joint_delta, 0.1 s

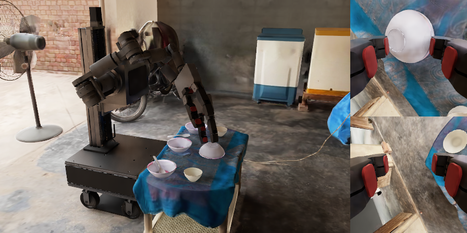R joints 33 108 -9 -59 -97 -109 17, 585 -279 339, 53 -48 -70, -54 44 -72, 106. L joints -137 -94 147 -95 -31 95 64, 541 58 67, 31 -32 -90, -63 64 -45, 106. Camera 941 -1677 878, -32 88 -34, 94 34 0

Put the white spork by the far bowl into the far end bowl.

R500498498499499499503500 L509505492473504519499499
